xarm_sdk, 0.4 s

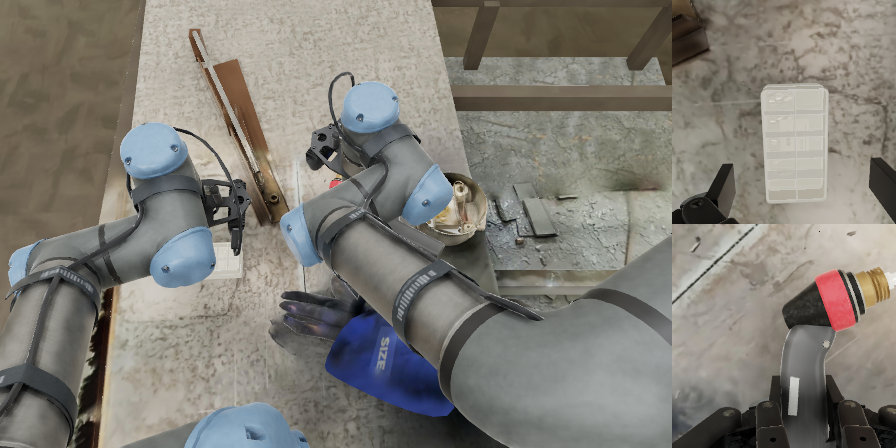R 499 -62 61, 0 0 -100, 83 -56 0, 29. L 416 209 86, 0 0 -100, -100 -4 0, 87. Camera 54 -9 944, 43 -1 -90, 0 -100 1
right.set_servo_cartesian([498.6, -61.8, 61.1, 179.8, 0.2, 55.8])
right.set_gripper_position(285)
left.set_servo_cartesian([416.0, 209.2, 85.7, -179.9, -0.2, -87.6])
left.set_gripper_position(848)

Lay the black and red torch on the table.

right.set_servo_cartesian([501.9, -59.8, 69.6, 179.7, -0.1, 55.8])
right.set_gripper_position(0)
left.set_servo_cartesian([415.9, 209.4, 85.6, -179.8, -0.2, -87.6])
left.set_gripper_position(846)
